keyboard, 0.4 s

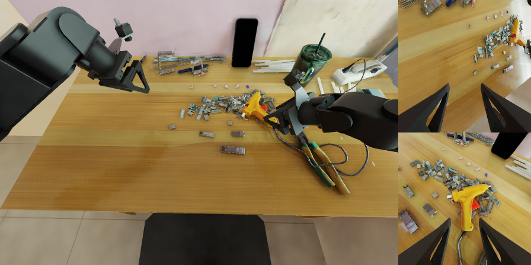R 214 374 278, -41 74 53, 78 -1 62, 54. L -161 302 310, 40 91 14, 86 -32 -41, 60. Base. Camera 431, 0 86 50, 100 0 0

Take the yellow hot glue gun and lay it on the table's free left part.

R> a1 f3 w1 L> x1
